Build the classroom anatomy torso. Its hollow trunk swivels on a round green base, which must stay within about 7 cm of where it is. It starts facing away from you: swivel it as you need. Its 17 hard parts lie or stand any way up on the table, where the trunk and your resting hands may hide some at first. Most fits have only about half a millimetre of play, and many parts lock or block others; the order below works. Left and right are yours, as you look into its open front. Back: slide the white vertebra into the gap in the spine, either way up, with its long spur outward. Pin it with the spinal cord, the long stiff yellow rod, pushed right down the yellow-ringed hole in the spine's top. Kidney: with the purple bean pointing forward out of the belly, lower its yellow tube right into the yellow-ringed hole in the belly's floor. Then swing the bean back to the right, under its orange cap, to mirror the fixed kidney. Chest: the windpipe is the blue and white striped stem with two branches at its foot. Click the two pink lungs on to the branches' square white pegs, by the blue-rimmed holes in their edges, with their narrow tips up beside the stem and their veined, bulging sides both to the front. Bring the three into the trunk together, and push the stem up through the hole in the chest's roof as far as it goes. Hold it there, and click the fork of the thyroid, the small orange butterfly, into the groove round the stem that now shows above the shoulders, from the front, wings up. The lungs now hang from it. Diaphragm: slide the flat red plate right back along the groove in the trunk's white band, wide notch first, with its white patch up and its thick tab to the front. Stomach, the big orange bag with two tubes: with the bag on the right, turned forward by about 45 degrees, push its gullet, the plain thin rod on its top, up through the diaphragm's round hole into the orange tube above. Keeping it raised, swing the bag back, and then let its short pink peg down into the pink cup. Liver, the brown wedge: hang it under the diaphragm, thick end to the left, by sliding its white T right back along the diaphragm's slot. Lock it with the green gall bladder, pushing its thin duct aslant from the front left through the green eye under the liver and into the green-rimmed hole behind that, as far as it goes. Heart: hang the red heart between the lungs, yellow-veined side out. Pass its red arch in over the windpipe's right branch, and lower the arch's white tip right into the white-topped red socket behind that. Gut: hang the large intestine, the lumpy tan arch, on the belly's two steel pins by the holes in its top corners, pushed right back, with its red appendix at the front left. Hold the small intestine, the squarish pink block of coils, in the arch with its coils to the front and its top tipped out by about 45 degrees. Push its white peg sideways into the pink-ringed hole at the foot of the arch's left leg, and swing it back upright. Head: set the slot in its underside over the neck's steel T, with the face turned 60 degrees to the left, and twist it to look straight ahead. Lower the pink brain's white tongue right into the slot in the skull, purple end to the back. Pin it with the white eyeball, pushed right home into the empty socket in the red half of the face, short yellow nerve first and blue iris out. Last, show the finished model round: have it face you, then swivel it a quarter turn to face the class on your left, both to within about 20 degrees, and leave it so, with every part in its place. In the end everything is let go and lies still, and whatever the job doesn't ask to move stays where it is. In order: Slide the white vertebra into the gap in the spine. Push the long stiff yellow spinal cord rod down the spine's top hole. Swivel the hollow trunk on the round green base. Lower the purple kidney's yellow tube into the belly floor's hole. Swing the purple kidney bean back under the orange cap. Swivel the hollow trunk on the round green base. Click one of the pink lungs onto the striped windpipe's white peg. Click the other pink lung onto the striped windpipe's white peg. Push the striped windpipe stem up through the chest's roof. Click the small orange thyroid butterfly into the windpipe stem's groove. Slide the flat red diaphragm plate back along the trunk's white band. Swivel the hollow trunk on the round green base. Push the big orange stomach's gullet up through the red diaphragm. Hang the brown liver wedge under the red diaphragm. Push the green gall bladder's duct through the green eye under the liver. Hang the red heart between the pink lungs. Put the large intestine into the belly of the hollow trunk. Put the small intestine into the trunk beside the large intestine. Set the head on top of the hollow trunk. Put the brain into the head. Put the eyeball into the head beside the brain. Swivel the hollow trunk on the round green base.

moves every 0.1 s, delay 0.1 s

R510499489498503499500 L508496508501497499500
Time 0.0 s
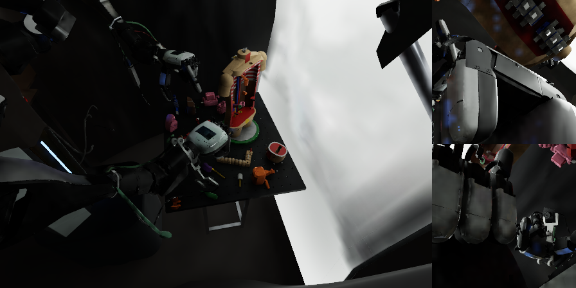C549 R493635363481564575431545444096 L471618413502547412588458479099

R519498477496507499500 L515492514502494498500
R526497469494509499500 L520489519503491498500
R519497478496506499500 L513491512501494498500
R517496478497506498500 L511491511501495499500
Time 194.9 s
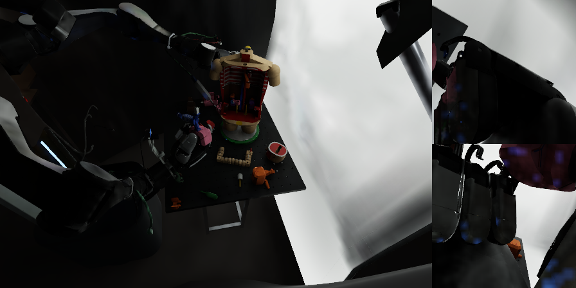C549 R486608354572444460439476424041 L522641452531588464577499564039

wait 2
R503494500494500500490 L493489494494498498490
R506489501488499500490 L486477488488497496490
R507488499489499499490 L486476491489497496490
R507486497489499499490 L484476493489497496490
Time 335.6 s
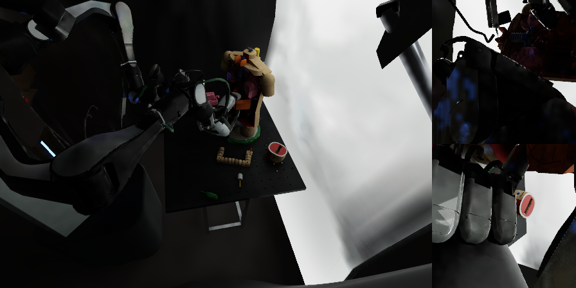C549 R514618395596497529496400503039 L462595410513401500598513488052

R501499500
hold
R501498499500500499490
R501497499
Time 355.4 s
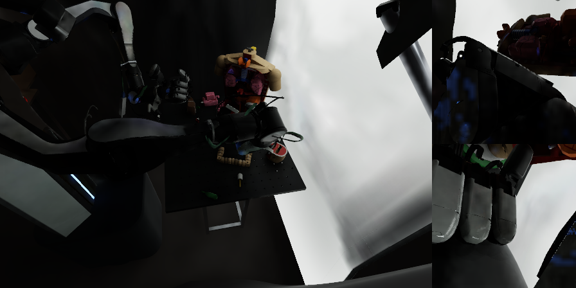C549 R522618383545502589502400501042 L462595410513401500598513488052

R489508496497497499500 L500492499495497501500
R478517492494494499500 L502484498491495501500
R470522489492491500500 L501478496487495501500
R480517489494495500500 L500485496491497501500
R479514491494494500500 L504485499492496502500
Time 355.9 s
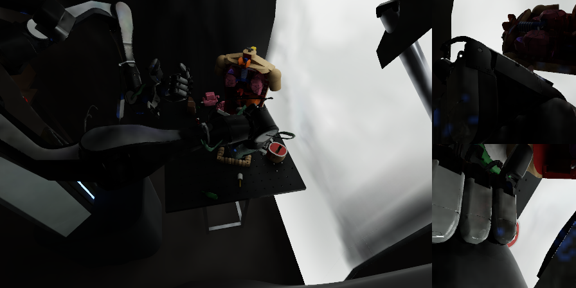C549 R514623381538508592501400508042 L463590410514402510599514494052

R472515493492491500500 L509481503491493502500
R467517494491489500500 L510476503489492501500
R464517495491489500500 L512474505489492501500
R464517495491488500500 L514474507489491503500
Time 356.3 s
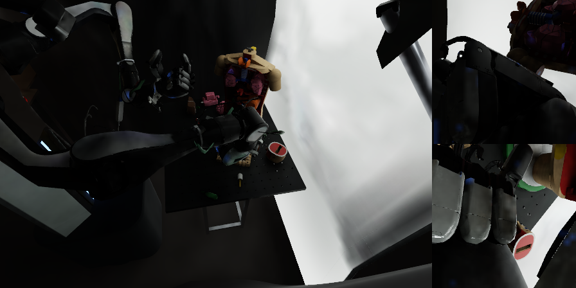C549 R504629379528517595499402518042 L467583412515404523599516502052

R467514496492489500500 L513476507490491502500
R467513497492488500500 L514475510490491503500
R465513497491487499500 L516474512489490504500
R471510497493489499500 L512478510490493503500
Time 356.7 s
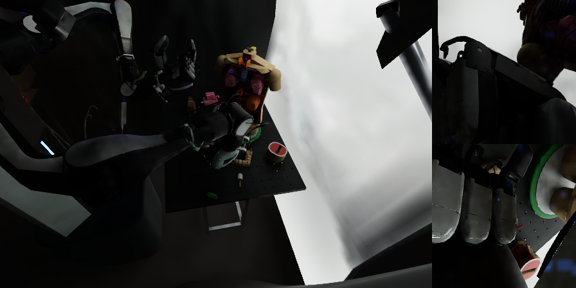C549 R492634378513528595495404528042 L473575415516409538597522513052

R470509497493488499500 L513477512489492504500
R468511496491486498500 L516475516488491507500
R475509497492490498500 L511480512491494504500
R475507499493489497500 L509480513490494505500
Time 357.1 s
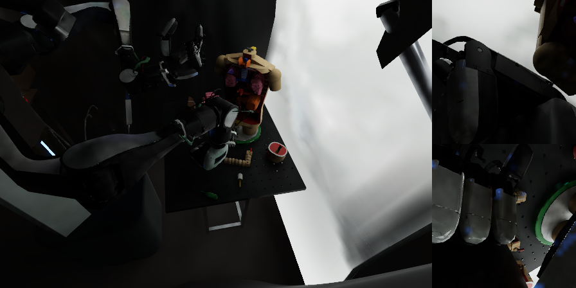C549 R481638377499538593487408537042 L479566420517417552593531520052

R471508498491486496500 L514480517487493509500
R469508498490484495500 L513476519484494509500
R471507499490483494500 L512477518484495509500
R475506500490483493500 L511483516484497511500
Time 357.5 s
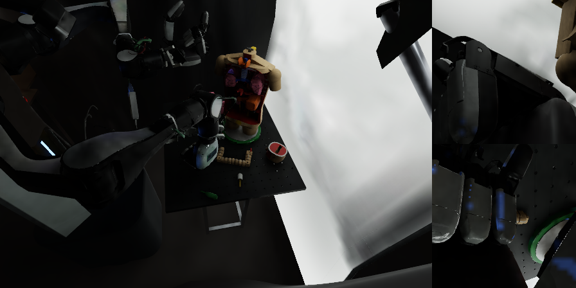C549 R471641375487549586475414545042 L484559427521429567586546521052

R477505502491483492500 L509485515483499511500
R482503504492484491500 L507488512483501511500
R485502505492484490500 L505490509484502511500
R489501507493484489500 L504493505484504511500
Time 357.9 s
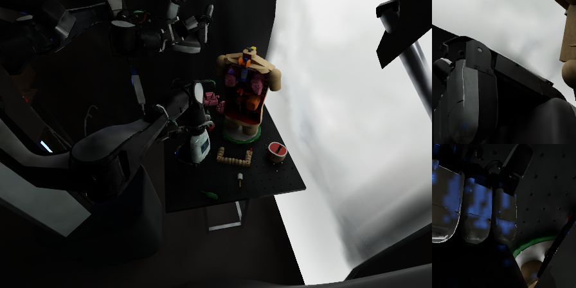C549 R464643375476562575455424548042 L488555432531450581576564510052

R491500510493484488500 L503495503484505511500
R494498513494485487500 L502498499485506511500
R496497516495485486500 L501500497486507511500
R499496519496485486500 L500503492487509512500
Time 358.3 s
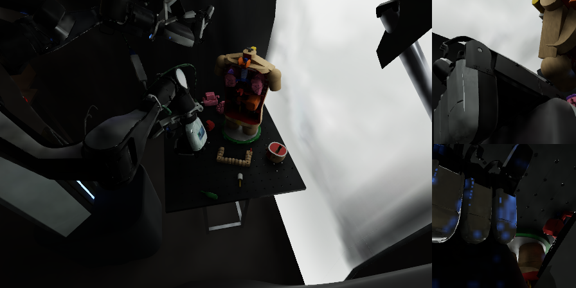C549 R463643378474573563434438544042 L489554431544474586564576490052

R500496522496486486500 L499505491487509512500
R503494527497487485500 L498509488488509512500
R504493530498486485500 L497512486489510512500
R505493536499486485500 L498508491493506507500
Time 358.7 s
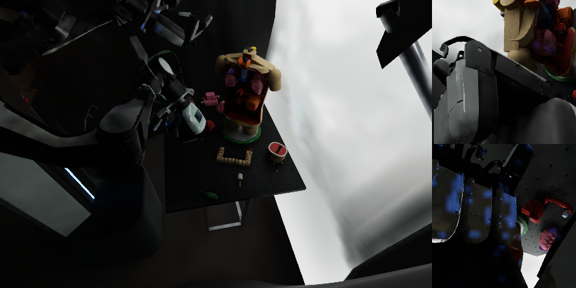C549 R465642386479581555417456534042 L489557427558497581547582469052

R505493538499487485500 L499502498497501502500
R502496527500492490500
R501497527500493492500
R504496532500492490500
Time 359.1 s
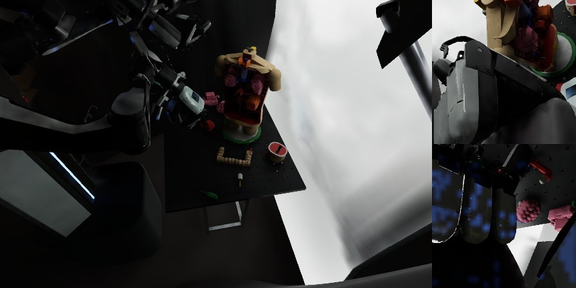C549 R466639399486584553407471521042 L489559425561503579542583464052

R507496531500492489500
R502498535500492491500
R502499537500492491500
R503499537500492491500
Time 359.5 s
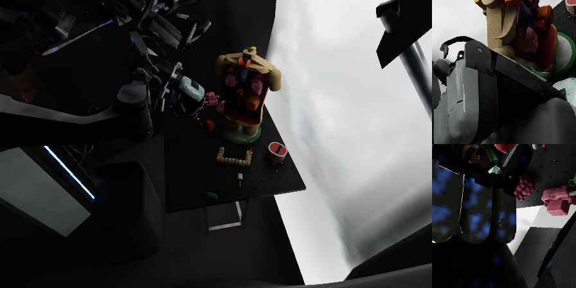C549 R470637410493585552402484512042 L489559425561503579543583464052

R500500527500494494500
R500502522499496496500
R501503519499496496500
R502503518499497496500
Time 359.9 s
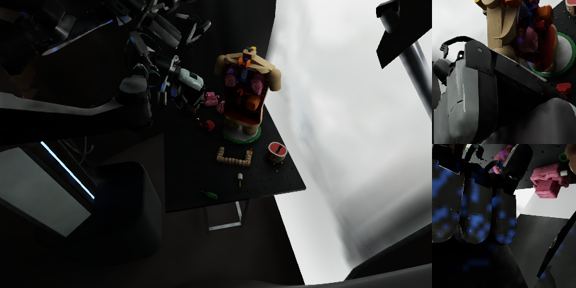C549 R471637420496586552400493505042 L489559425561503579543583464052

R500503516499497497500
R500502513499497497500
R501502510500498497500
R501502509500498498500
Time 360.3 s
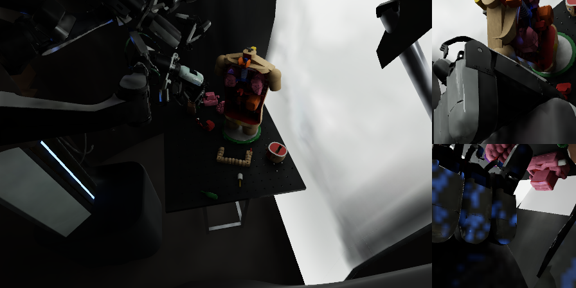C549 R472638426498586551400497501042 L489559425561503579543583464052

R500502508
R500501508499498498500
R501501508499498498500
R500501505
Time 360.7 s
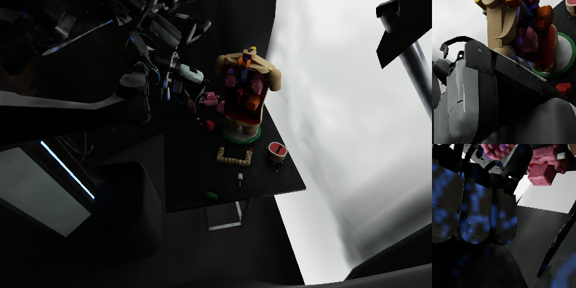C549 R472638429499586551400499499042 L489559425561503579543583464052

R500501502
hold
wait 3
R500515504
R499529509
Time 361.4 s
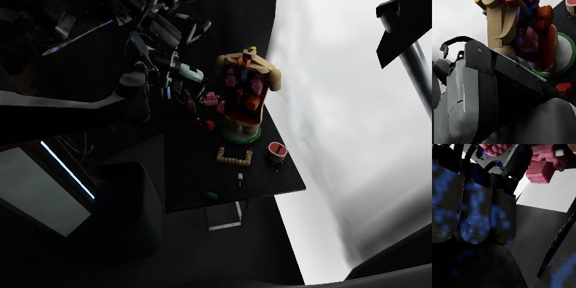C549 R473639430499586551400500498042 L489559425561503579543583464052

R497527507
R496520505
R500515506
R501508505500500499472
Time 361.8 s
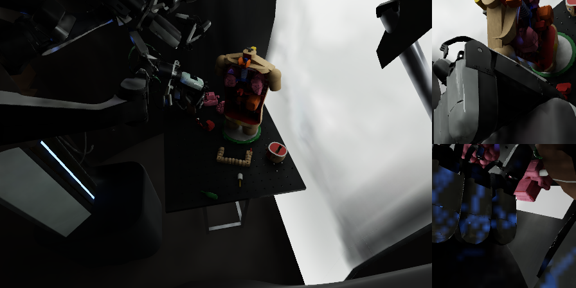C549 R472648432499587550400500498042 L489559425561503579543583464052

R499504502500500500472
R499501501500500500481
R500501500500500500488
R500501500500500500488
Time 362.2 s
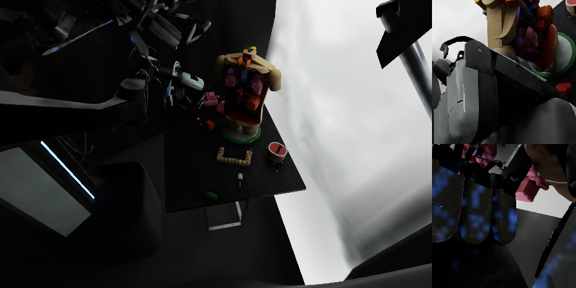C549 R472649433499587550400501498030 L489559425561503579543583464052

R500501499500501500489
R500494499
R500488499
R500471496
R502455494
R505465495
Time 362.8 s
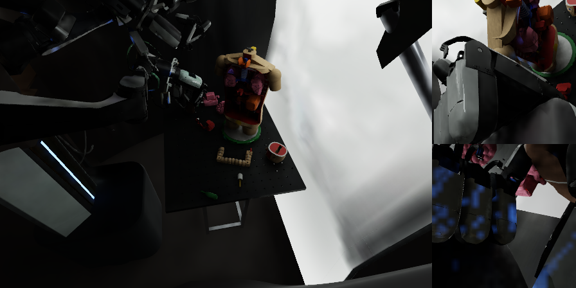C549 R470644432498587549400499498030 L489559425561503579543583464052

R505484497
R501499498
R499501499
hold
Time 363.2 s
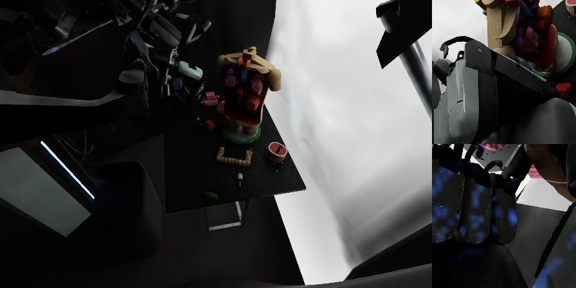C549 R472637431500586550400501499030 L489559425561503579543583464052

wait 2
R502500494506503504490
R503501488512506509490
R506500482513508510490
R509498480513509510490
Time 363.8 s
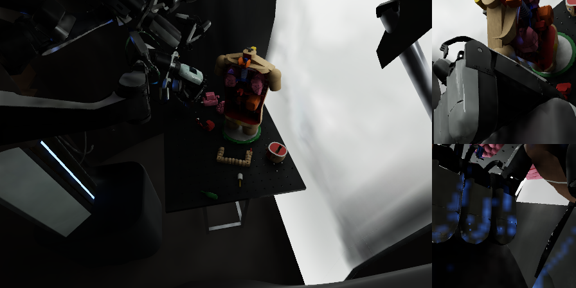C549 R471638430495581559400492502030 L489559425561503579543583464052

R507497482514509510490
R504496483514509510490
R503495484513509510490
R503495484513510510490
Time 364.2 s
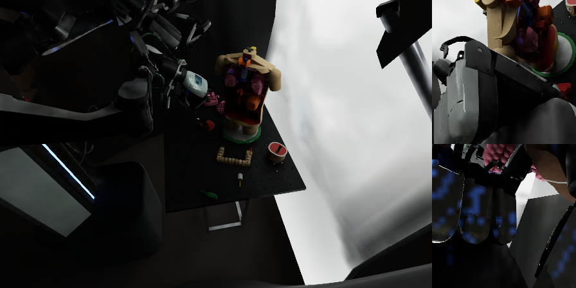C549 R472637424493567574403477512030 L489559425561503579543583464052

R503495485513510510490
R503495485512510509490
R503494486512511509490
R502493487513511510490
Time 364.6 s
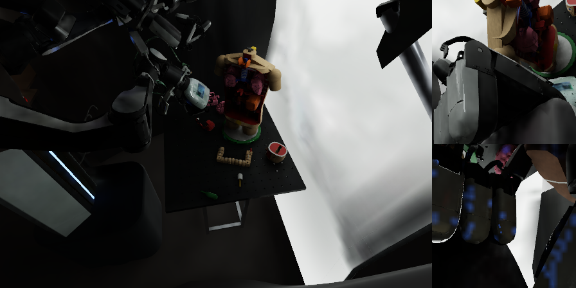C549 R472636419496552585410461519030 L489559425561503579543583464052

R502492488513511510490
R503492488512511509490
R505491488512512509490
R504491489512512509490
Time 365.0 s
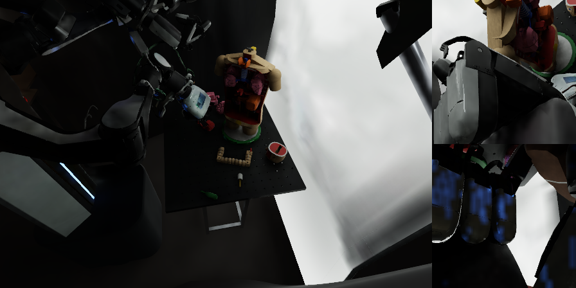C549 R472633416504536593420446524030 L489559425561503579543583464052

R505491489512512509490
R506491490512512509490
R507491490512512509490
R508491489512513509490
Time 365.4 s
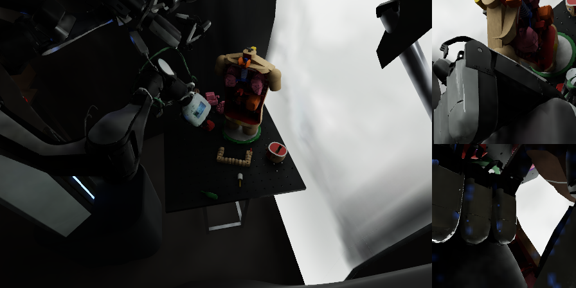C549 R473630413516521596432432526030 L489559425561503579543583464052

R509491489512513509490
R509491489511513508490
R510491489511513508490
R510491489511513509490
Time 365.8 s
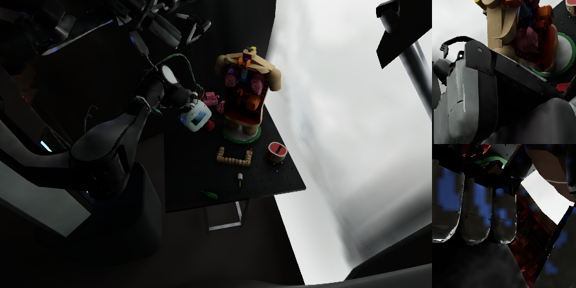C549 R476626410531508595445420525030 L489559425561503579543583464052

R512491488511513509490
R514491488511514508490
R516491487511514507490
R516492487511514508490
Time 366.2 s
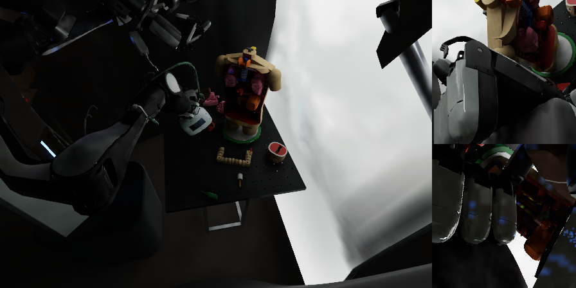C549 R480623406548498588459411520030 L489559425561503579543583464052

R517492486511514508490
R518491485511514507490
R519491484511515507490
R520492484511515507490
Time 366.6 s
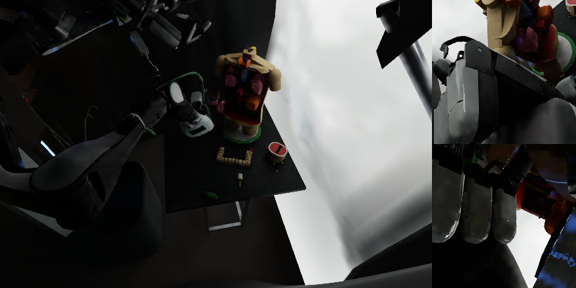C549 R485620402562492578471405514030 L489559425561503579543583464052

R521492483511514507490
R521492482510514506490
R516495487507510504490
R513497489505508503490
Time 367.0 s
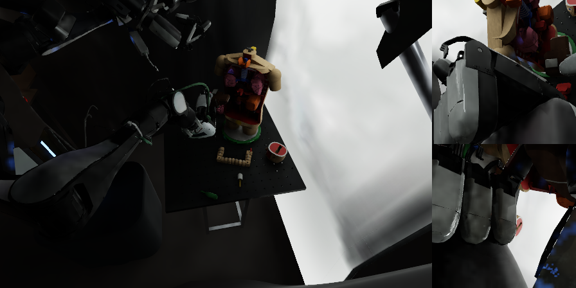C549 R493616396578488562482402503030 L489559425561503579543583464052

R513497489506508503490
R512496490506507503490
R511497490504507503490
R508498493503505502490
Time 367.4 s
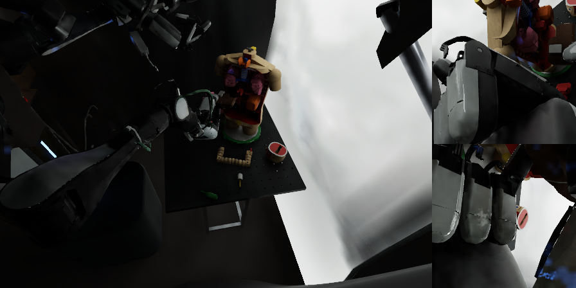C549 R497615392584487553487401497030 L489559425561503579543583464052

R505498499
R505498504
R505499506
R503500505
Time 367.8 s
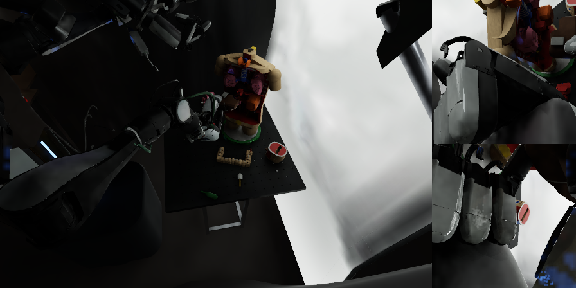C549 R499615391586488550488401497030 L489559425561503579543583464052

R502499506
R503499504
R503499504
R503498504
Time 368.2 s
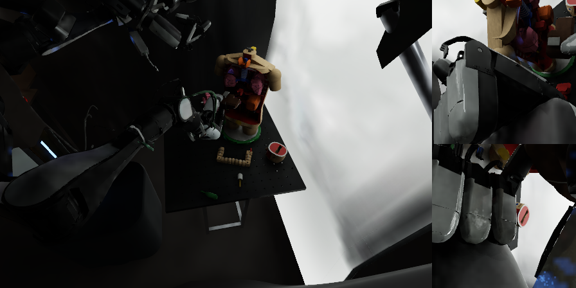C549 R500615392586488550488401496030 L489559425561503579543583464052

R502498504
R501499502
hold
hold
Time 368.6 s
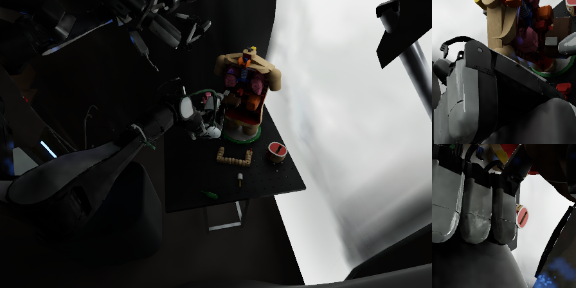C549 R500615393586488550488401496030 L489559425561503579543583464052

hold
R501499501499500502490
R501499501497499505490
R502498501497499506490
R502497501497500506490
R502498500496501506490
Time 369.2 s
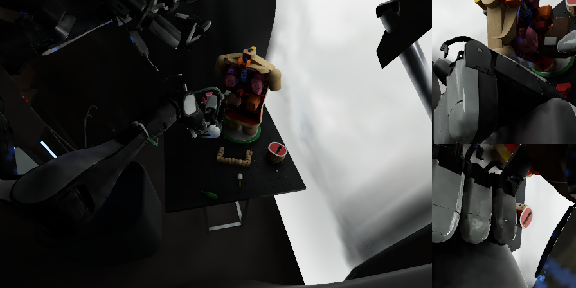C549 R501614393586495550494400499030 L489559425561503579543583464052

R501498501496500506490
R502499503498499504490
R503499504
R502500505
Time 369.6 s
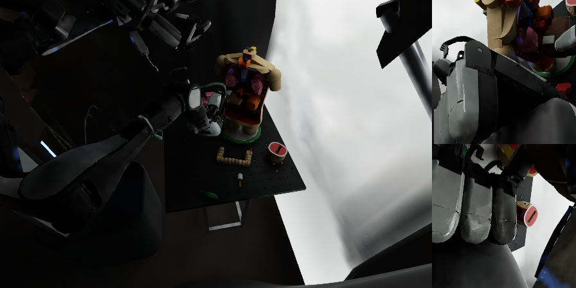C549 R502614394586502550500400503030 L489559425561503579543583464052

R501500505
R502500505
R502500505
R501499504
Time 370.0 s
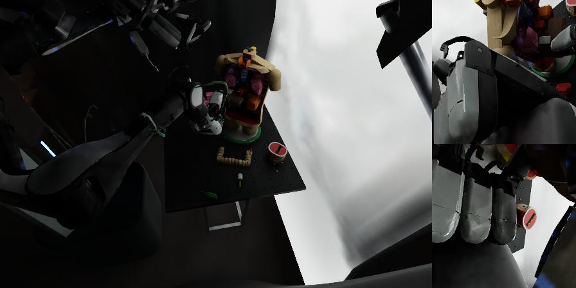C549 R503614395586502550501400503030 L489559425561503579543583464052

R500499502
hold
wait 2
R501500501500501500490
R502500502
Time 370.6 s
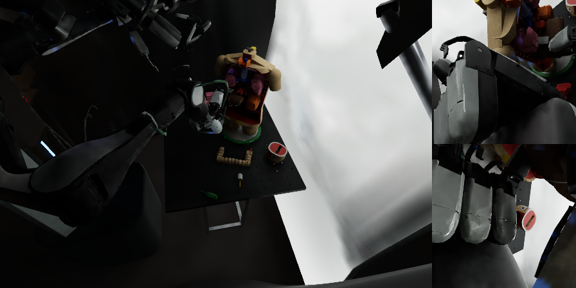C549 R503614396586502550501400503030 L489559425561503579543583464052

R502500504
R502500504499501499490
R502499504
R501499504500501499490
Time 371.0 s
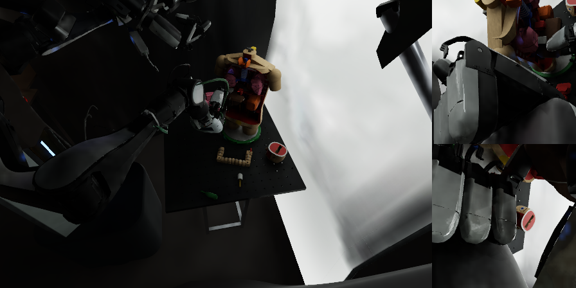C549 R503614397587502549500400504030 L489559425561503579543583464052

R501499504
R502499505500501499490
R503499506
R503499507500501498490
